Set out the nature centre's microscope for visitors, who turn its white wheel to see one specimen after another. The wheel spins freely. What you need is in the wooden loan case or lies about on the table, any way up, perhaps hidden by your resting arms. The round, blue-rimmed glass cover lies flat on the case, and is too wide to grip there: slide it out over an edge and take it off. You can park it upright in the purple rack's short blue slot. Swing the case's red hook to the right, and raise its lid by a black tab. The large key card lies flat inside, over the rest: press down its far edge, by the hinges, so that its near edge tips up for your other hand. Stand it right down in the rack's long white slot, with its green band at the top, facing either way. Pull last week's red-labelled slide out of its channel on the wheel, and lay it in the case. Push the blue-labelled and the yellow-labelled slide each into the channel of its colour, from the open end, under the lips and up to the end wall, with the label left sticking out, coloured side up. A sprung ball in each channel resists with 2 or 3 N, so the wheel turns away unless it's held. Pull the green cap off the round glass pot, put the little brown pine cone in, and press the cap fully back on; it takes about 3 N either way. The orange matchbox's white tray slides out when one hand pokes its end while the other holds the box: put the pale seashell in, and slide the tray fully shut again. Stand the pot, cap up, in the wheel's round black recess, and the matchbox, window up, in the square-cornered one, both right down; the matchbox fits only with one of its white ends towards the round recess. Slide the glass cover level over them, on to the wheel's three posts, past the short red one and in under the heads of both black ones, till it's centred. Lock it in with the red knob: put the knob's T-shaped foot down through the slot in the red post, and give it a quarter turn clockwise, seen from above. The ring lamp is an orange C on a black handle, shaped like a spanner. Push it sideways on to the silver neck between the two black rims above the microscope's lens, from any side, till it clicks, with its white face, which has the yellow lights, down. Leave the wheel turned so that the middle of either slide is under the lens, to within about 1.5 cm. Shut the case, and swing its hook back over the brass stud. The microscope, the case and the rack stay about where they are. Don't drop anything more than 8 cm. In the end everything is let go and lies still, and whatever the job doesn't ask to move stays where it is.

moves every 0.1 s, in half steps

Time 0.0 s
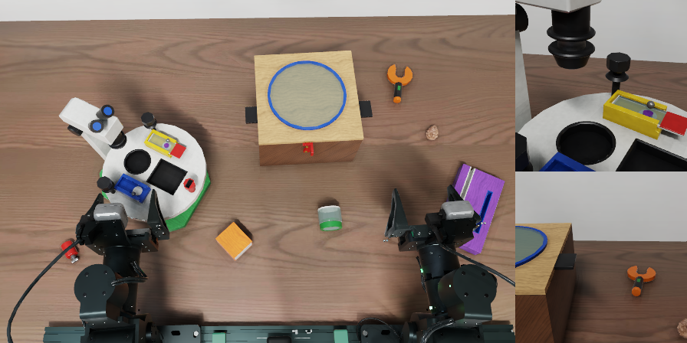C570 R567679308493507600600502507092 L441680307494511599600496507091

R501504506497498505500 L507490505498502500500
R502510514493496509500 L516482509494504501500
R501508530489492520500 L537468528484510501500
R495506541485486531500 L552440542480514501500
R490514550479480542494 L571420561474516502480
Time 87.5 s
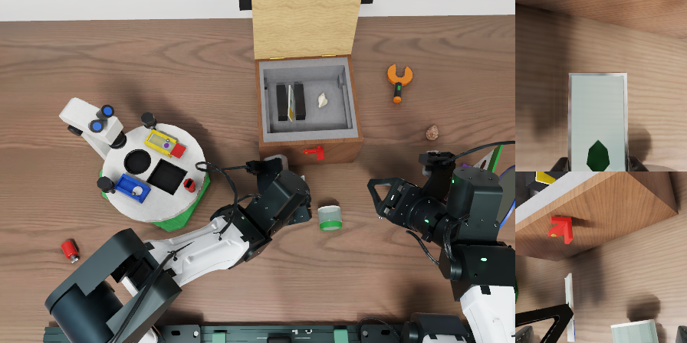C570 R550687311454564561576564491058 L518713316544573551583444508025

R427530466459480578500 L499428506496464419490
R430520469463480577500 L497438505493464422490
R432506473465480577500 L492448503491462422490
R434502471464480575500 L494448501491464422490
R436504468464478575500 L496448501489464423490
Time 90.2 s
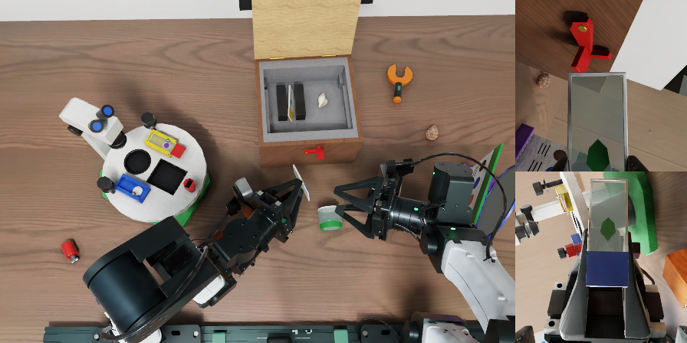C570 R532691307408526530516594469058 L517698317563517576484407534024

R467512510
R453520512488502500500
R454524514482506499500
R460524517478508500500
R473520519482512499500
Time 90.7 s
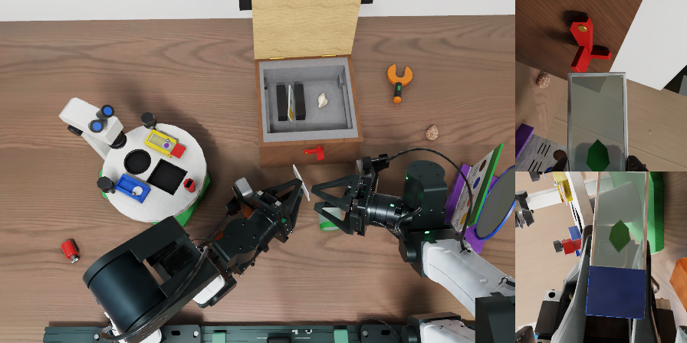C570 R522693308406524526517595474058 L517698317563517576484407534024

R481518518484512499500
R488514514486510498500
R494510511487508498500
R498506511492508499500
R502502512496508499500
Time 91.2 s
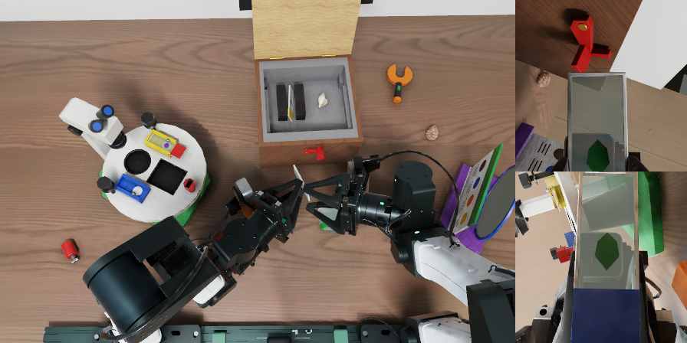C570 R519695309407525527516594469058 L517698317564517575484407534024

R504502510496506499500
R503502508496506499500
R503502508496506499500
R503502508496504499500
R501500506
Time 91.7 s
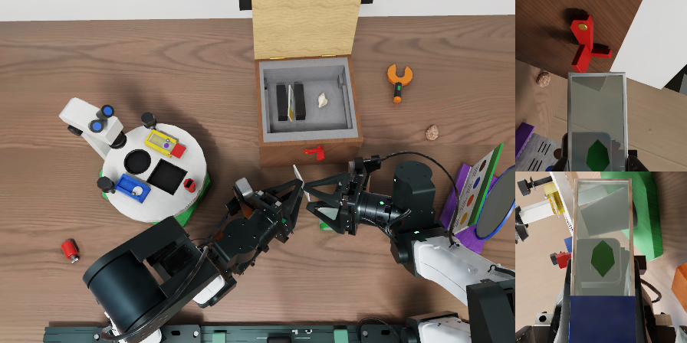C570 R519695309408526528516593467058 L517698317564517575484407534025

R501498506
R501496506
R501496504
R501496504
R501496504
R501496504
R499494504
R499496504
R498496502
hold
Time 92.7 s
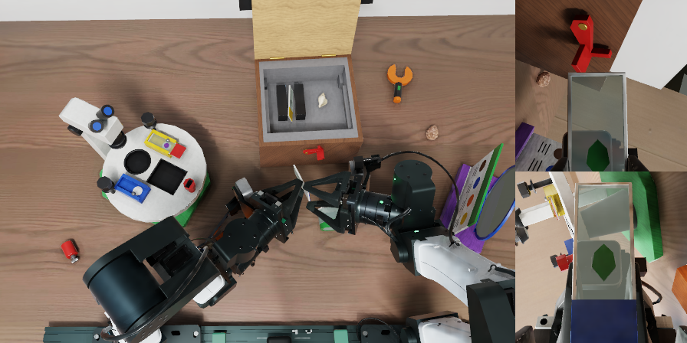C570 R519695310408526528516593466058 L517698317564517575484407534025

hold
R500498502502500500460
R500498502502500500460
R500500500502500500463
R500500500502500500476
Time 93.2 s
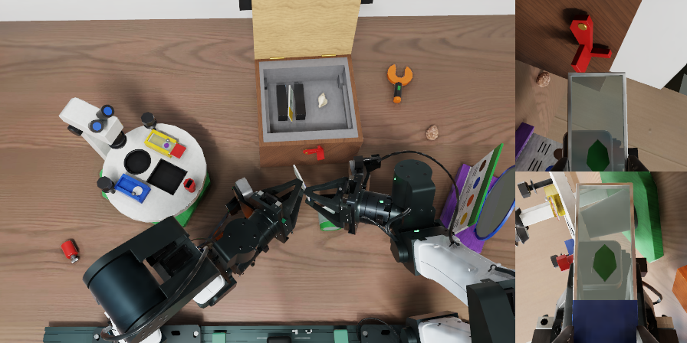C570 R519695310408526528516593466025 L517698317564516575484407534025

R500500500500500500477
R500500500500500500477
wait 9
L500492500502500498509
L500482498504500497500
L492482489504500497516
L485480482504498497515
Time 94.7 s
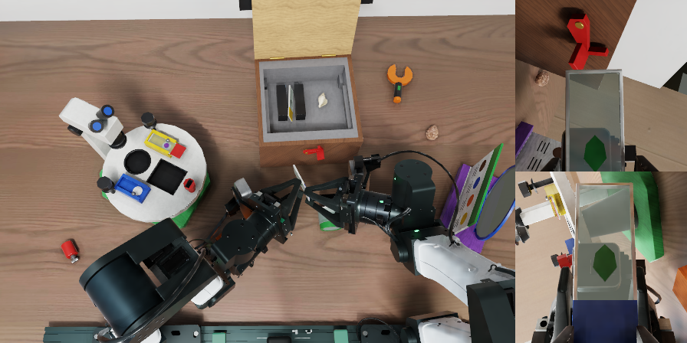C570 R519695310408526528516593467025 L516697316564516575484407533035

L475482472502498498509
L469486463
L472496466
L478508477498498502500
L488510490
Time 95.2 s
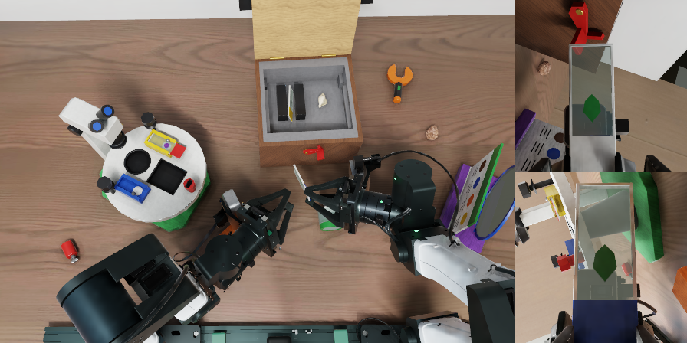C570 R519695310408526528516593467025 L511696309565516574484407533040

L493506497
hold
hold
hold
L488496500501496506500
L480492501504496511500
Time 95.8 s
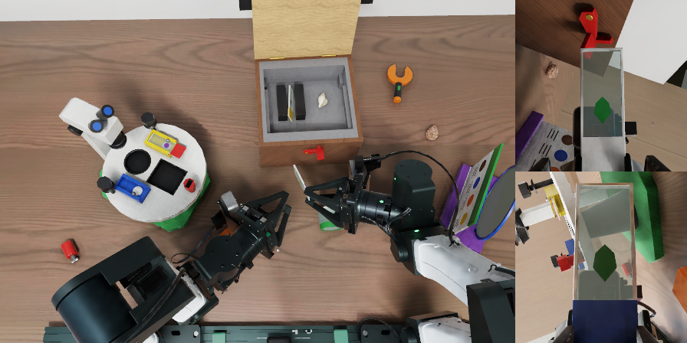C570 R519695310408526528516593467025 L510697309564518574487407534040

L467476498512498522500
L457470495518500533500
R495486505514498498490 L450444503527500536500
R488470512525494494490 L453422512532502533500
R473468507544484482490 L449422511533504537500
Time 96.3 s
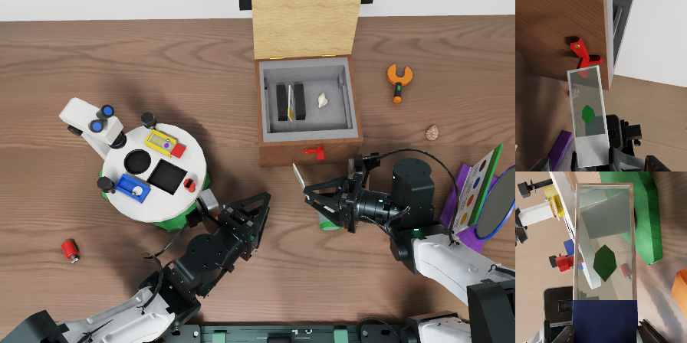C570 R518694311408528528519593470025 L500691307558528577509404528040

R459468497558476474490 L449422509533508539500
R449466488572470467490 L441414510536510543505
R445462487577470462490 L433410510536512546505
R439452490580468460490 L417404510540516556505
R436444495582468459490 L406400510543518564500
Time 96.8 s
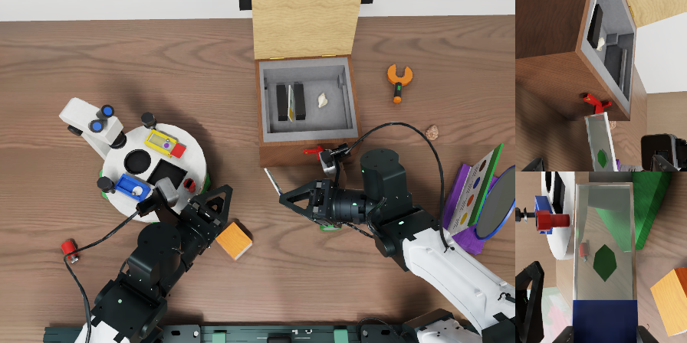C570 R508691306410539519540592503025 L483683308548535580537409517045

R431448498582468457490 L402400509546522567500
R429454498578470458490 L405406504544528569500
R425456499578470456490 L411422503540530570506
R423456501576472457490 L417434504538534569506
R421466503573472455490 L423448501538536567505
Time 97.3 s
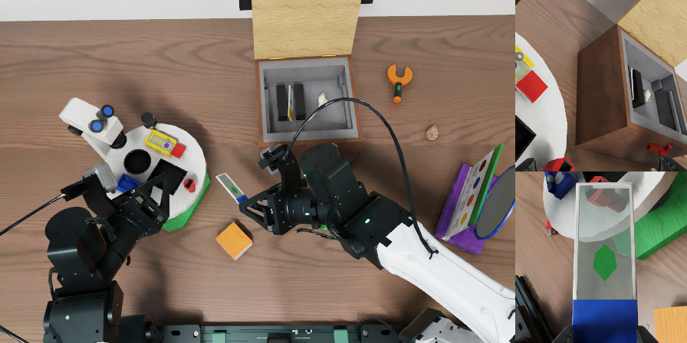C570 R490681301419556517555563555025 L454671310532539586575434502052

R422478505571472453490 L423460499538536567500
R424494507569472454490 L430484494537534563500
R424506509567472456490 L436504491535534559500
R431524510562472457490 L441520488534530557500
R437538511558474460490 L441534486534528555500
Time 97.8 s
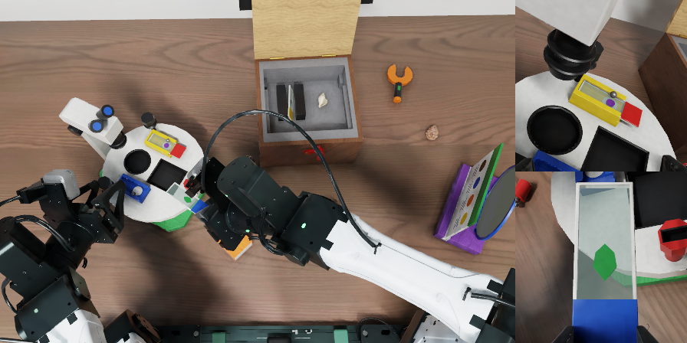C570 R474681299431568523552525582025 L436672309525536590592464489053

R463560508543480466490 L446554483533526553500
R487574504529486471490 L448566481533522551500
R492558510517494483490 L474556490527522540500
R488548510510496490490 L496536503521520529500
R485542509505498491490 L514516524515516516500
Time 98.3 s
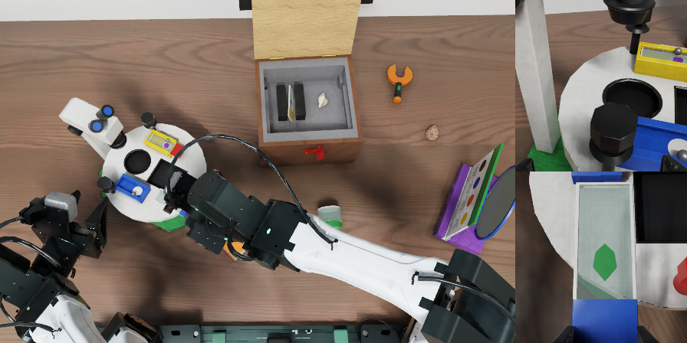C570 R467691301438573530545502589025 L424685308523528593597499477053

R485540505501498492490 L521512537509510505500
R485528505501500494490 L525516540501504492496
R483510505 L516522536493498485500
R484496503 L506524525489494482500
R486492502 L501520518489494486500
